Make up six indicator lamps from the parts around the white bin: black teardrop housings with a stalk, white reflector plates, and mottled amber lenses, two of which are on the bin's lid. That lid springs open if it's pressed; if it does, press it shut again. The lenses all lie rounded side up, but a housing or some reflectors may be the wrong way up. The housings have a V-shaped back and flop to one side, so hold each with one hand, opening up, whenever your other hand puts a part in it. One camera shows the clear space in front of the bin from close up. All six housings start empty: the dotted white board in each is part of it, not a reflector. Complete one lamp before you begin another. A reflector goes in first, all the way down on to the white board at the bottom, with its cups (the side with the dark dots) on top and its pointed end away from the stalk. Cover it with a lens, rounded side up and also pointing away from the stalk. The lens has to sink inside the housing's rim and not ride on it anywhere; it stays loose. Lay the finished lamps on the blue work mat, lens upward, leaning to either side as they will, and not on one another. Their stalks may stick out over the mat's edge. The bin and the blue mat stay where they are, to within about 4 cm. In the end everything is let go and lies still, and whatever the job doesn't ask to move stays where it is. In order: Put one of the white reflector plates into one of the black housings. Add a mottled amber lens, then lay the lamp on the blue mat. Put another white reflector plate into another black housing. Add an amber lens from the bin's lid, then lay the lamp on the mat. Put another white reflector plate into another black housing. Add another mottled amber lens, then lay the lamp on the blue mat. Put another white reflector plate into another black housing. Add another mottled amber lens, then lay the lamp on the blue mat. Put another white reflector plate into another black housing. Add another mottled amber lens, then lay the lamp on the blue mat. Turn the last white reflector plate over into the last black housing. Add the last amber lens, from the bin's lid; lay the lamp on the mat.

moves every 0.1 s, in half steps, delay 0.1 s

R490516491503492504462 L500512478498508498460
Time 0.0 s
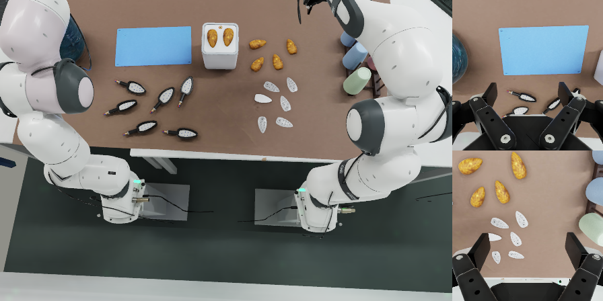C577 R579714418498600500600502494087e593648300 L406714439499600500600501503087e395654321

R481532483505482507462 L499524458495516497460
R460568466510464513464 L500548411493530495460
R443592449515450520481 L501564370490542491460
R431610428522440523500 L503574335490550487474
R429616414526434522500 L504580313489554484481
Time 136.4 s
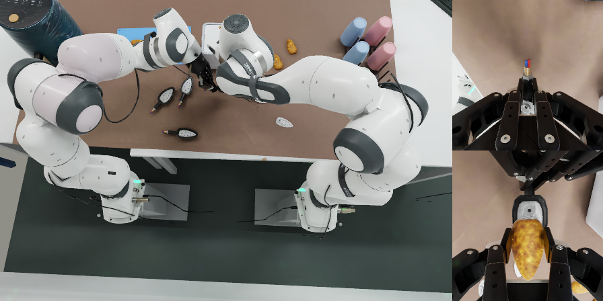C577 R502760377493600500498500600040e582649296 L489771378544582465506537593015e405653315

R470528505501496504490
R474518504
R478512504
R481508505
R481506505
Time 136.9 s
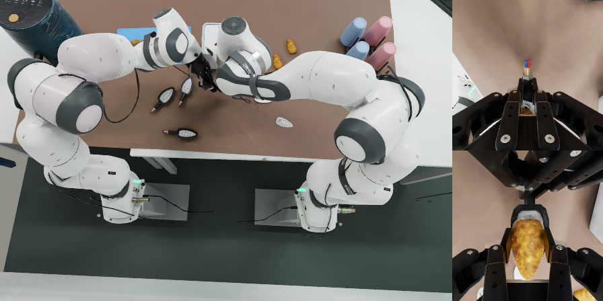C577 R501763377493600499497501600040e583650301 L489771378544582465506537593015e405653315

R481508505
R483508505
R484508503
R488506502
R494504503
hold
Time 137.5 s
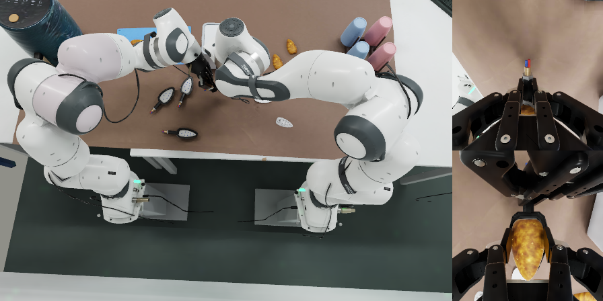C577 R499764377492600500496500600040e583650303 L489771378544582465506537593015e405653315

hold
hold
hold
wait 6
R502498500500500500514
R502498500500500500514
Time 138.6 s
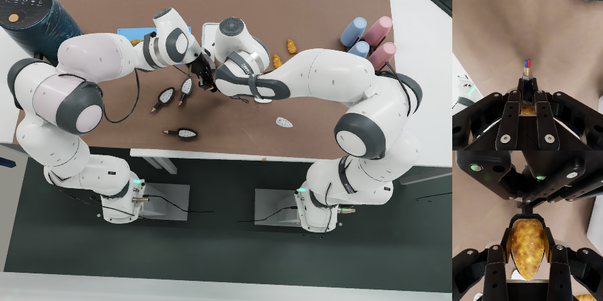C577 R498764378491600499496500600040e583651304 L489771378544582465506537593015e405653315

R502498500500500500514
R502498500500500500509
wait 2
R500478498
R498458498
R532432499
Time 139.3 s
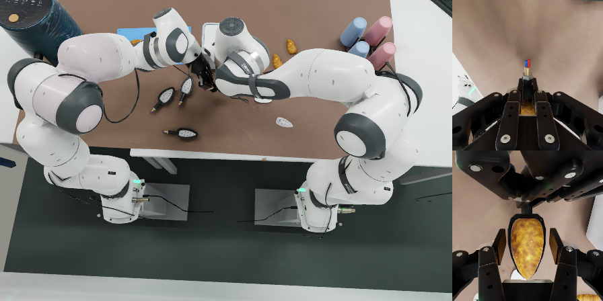C577 R498764378491600500496500600054e583651304 L489771378544582465506537593015e405653315

R568414495
R607426497 L502500502507496493490
R629444497 L507502503516492485490
R616474491 L511502502531484469490
R593496487 L512500498544480458490
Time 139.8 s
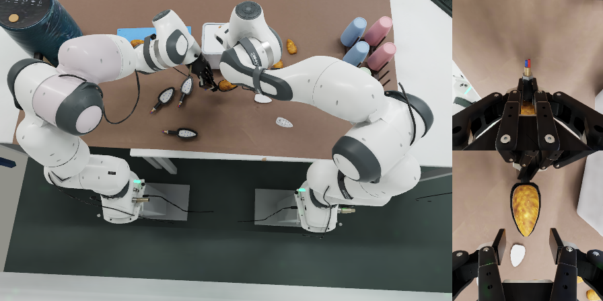C577 R507751380490599499496501600054e582648291 L490772379546583468505534594015e405653315

R560506484 L503500495552478457490
R538508484 L493500493553476463490
R522506486 L491496493542482473490
R514504490 L495494497531486481490
R509504490 L500488502520492487490
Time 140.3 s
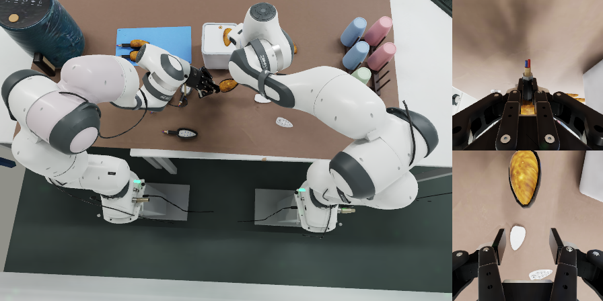C577 R519750380492600501497499600054e580647281 L492774379570572500495504600015e406650304

R506504489 L505488505514494490490
R506504489 L507488505509496490490
R509502490 L509488503507498493490
R507500495 L509488503505500495490
R505500495 L509488503505500495490
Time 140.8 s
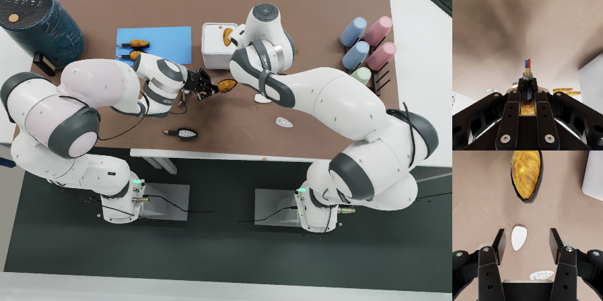C577 R520751379491600500496500600054e580647280 L492774379572569507493498600015e406649302

L508488501
L506490501
L504492499
L502496500
hold
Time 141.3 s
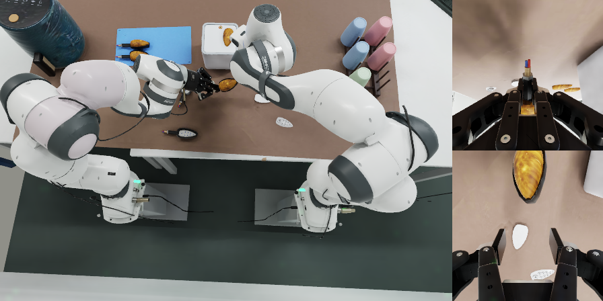C577 R520751378492600500496500600054e580647279 L493772379573568508492496600015e406649301

hold
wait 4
L485490507500500510490
L470480517501500520490
L442462532503500540490
L441458536503496540490
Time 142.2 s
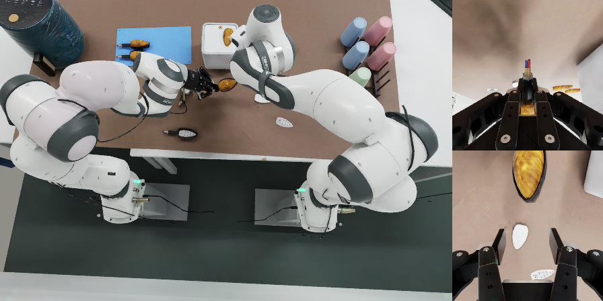C577 R520751378492600500496500600054e579647279 L491772379570571507494496600015e406649300

L428446544505494546490
L437456539506494537490
L426452543508494547490
L435464535506496539490
L420450544504496552490
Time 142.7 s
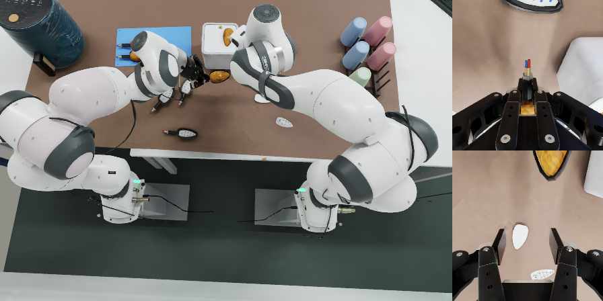C577 R520751378492600500496500600054e579647279 L481764386549587510495491599015e405648290

L439458536504496540490
L425440551505496554490
L409428562507496566490
L392414572509496578490
L386402582511494581490
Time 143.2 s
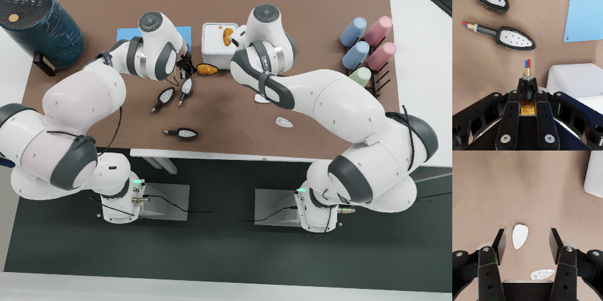C577 R520751378492600500496500600054e579647279 L466756392516598512499488599015e406648285

L387402587511496579490
L391406591510496575490
L417436613508496549490
L443468637504496526490
L459502657499496504490
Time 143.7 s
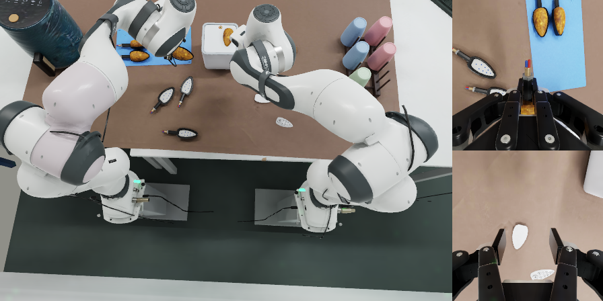C577 R520751378492600500496500600054e579647279 L444739403467593519506482598015e408648289

L464524666494496491490
L470564665489494469490
L470596661484492452490
L465618660482492440490
L465628658481494432490
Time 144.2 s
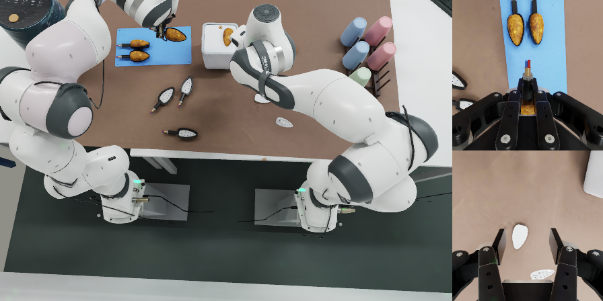C577 R520751378491600500496500600054e579647279 L437743423472595515503485599015e399651310

L470632653480494428490
L474632650480492428490
L484638624487494445490
L494644598494494461490
L505622568498496476490
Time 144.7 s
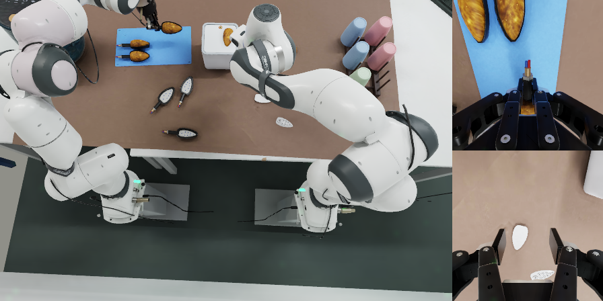C577 R520751378491600499496500600054e580647279 L428769445511599500496500600015e382665336

L510594547500496486490
L506558539503498493490
L500532536506498497490
L494520535506498499490
L490516536506498499490
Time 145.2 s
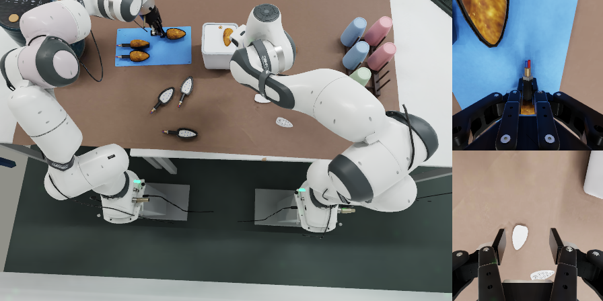C577 R520751378491600499496500600054e580647279 L431783448519598498495503600015e378674345

L487518534506498499490
L487520534506498499490
L487518534506498499490
L489518534506498499490
L489518534506498499490
L489518534506498499490
L491516530
L494514523
